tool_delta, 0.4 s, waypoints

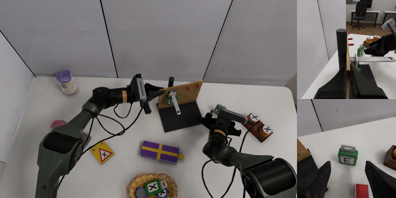R 279 875 381, 31 53 79, 93 0 -37, 61. L 42 782 442, 95 20 23, 24 0 -97, 5. Camera 942, -1 89 46, 100 1 0

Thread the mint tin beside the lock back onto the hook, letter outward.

R508499500500503501501 L500500500500499501495
